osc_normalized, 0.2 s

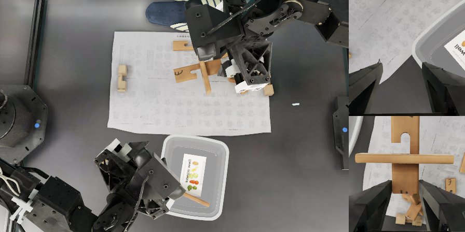R 82 -52 249, -8 34 -94, 97 25 1, 27. L -85 70 189, 65 -31 -70, -65 -70 -29, 41. Camera -141 14 790, 22 3 -98, 3 -100 -2

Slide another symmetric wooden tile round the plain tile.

[-0.011, -0.008, -0.003, 0.014, 0.010, -0.086, 1.00, -0.017, 0.040, -0.044, -0.026, 0.079, 0.061, -0.37]
